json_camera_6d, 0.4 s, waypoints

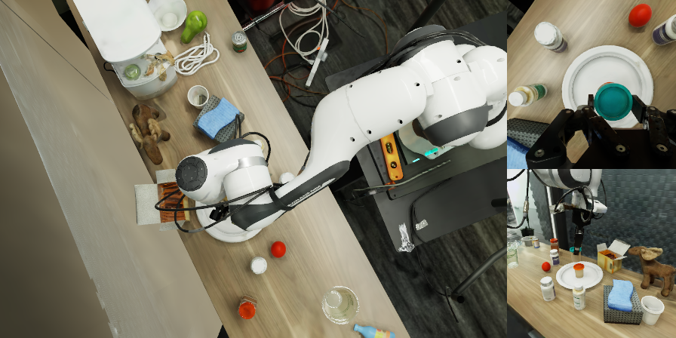R -49 78 1180, 21 21 96, -40 91 -11, 51. Camera 1321, 0 -14 -99
{"arm": {"position": [-0.049, 0.078, 1.180], "rotation": [0.891, 0.361, -0.274, -0.402, 0.909, -0.108], "gripper": 0.051}}

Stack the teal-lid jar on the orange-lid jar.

{"arm": {"position": [-0.061, 0.079, 1.184], "rotation": [0.905, 0.334, -0.263, -0.378, 0.916, -0.136], "gripper": 0.011}}
